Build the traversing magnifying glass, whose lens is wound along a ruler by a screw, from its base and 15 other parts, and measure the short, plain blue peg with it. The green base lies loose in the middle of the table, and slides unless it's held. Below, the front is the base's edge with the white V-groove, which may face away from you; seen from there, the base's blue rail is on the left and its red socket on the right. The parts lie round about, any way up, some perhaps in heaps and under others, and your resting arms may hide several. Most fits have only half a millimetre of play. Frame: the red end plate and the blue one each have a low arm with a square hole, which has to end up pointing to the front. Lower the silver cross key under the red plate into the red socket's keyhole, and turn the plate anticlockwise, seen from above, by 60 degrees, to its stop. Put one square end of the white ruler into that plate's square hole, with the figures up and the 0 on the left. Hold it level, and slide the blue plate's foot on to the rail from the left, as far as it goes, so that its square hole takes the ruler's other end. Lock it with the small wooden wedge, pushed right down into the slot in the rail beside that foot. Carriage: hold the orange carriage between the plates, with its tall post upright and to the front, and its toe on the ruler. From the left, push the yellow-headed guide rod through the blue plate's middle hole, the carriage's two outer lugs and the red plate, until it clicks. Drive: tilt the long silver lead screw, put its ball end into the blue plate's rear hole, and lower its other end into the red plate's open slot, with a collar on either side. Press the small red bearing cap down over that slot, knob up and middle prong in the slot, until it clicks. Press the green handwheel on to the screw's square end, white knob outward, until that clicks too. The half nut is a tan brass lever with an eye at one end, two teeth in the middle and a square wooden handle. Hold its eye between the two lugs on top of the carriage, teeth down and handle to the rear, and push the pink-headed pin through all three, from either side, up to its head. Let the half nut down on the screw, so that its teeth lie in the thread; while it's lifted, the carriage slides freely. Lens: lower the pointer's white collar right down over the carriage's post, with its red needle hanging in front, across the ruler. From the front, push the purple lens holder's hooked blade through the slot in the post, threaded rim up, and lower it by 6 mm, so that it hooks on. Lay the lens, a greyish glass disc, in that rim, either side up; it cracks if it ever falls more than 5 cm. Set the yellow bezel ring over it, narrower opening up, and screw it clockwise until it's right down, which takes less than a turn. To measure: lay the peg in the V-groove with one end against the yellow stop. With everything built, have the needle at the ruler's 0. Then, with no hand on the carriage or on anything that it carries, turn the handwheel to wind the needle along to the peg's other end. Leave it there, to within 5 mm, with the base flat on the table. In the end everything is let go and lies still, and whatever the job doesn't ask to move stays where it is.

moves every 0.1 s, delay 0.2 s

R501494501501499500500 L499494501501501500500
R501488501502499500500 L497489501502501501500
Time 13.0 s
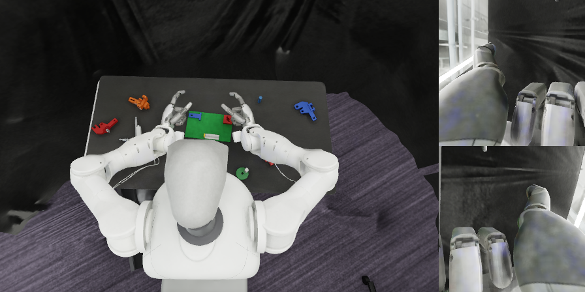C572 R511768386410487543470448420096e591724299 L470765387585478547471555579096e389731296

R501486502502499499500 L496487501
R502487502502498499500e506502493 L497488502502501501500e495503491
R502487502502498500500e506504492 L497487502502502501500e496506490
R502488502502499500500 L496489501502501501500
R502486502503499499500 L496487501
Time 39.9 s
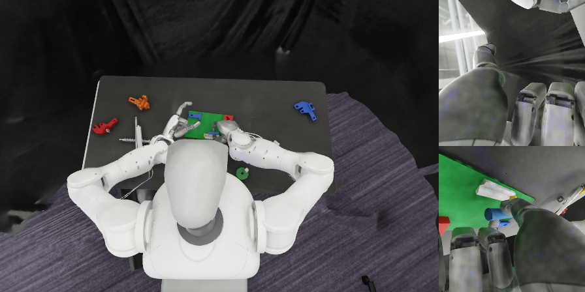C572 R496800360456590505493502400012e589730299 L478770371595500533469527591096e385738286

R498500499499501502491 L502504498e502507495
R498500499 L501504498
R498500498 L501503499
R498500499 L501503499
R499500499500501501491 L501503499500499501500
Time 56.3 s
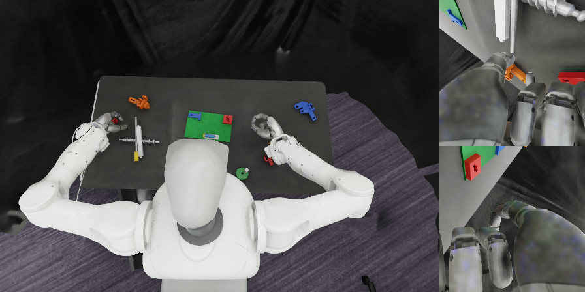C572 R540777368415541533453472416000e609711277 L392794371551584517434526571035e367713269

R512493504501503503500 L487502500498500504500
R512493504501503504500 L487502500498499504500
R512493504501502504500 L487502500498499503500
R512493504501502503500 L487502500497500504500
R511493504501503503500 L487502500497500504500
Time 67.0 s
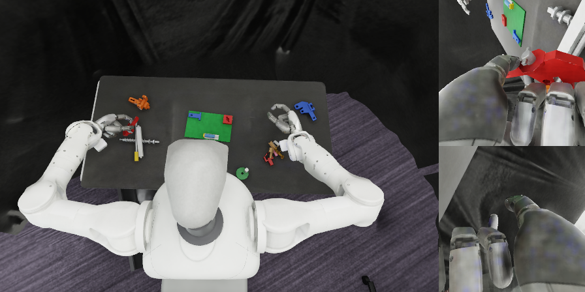C572 R559764374415522548447467422027e612706271 L408780363588548497469560574017e367712268

L512493498501502493490
L510494498500501495490
R496499498500497501500 L510494498500501495490
R492497496499494501500 L511494498500501493490
R490497495498494500500 L512493497501501493490
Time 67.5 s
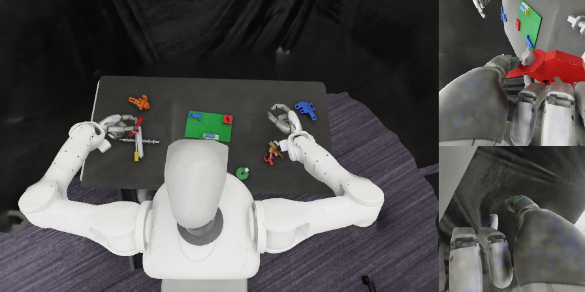C572 R559764374415522547448467421027e612706271 L414776361592538495478563574017e367713268

R491497495497494500500 L512493497501502493490
R491497495497493501500 L512493498500502493490
R493498497498495501500 L510495498500501494490
R492498497499495500500 L510495498500501494490
R490497495498494500500 L512493498500501494490
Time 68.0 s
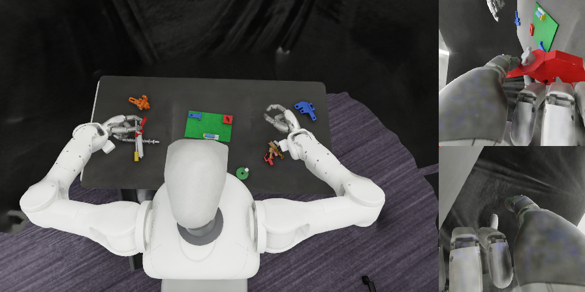C572 R554762372409522536458463417027e612705271 L420773360596526492488565575017e368714269

R490497495498493500500 L513493497501501493490
R491497496498493500500 L512493497501501493490
R491497496497494501500 L512493498500502493490
R492498496498495501500 L510494498500502494490
R492498496499495500500 L510494498500501494490
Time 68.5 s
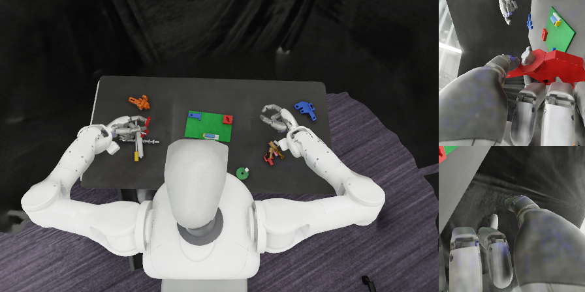C572 R549761370406523525468460414027e612705272 L426769358599514490498566575017e368714269

R491497496498494500500 L511493498500501494490
R490497495497493500500 L512493497501501493490
R490497495498493500500 L513493497501501493490
R490497496498494501500 L512494498500502493490
R492498497498495501500 L510495498500501494490
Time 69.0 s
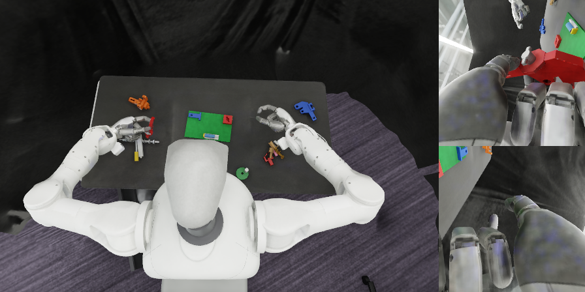C572 R544759367403522513478456413027e612705273 L432766356599502488507566575017e368716270

R492498496498495500500 L510494498500501494490
R491498495498494500500 L511493498500501494490
R490497495498493501500 L512493497501501493490
R491497496498493501500 L512493497501501493490
R490497496498494500500 L513493498500502493490
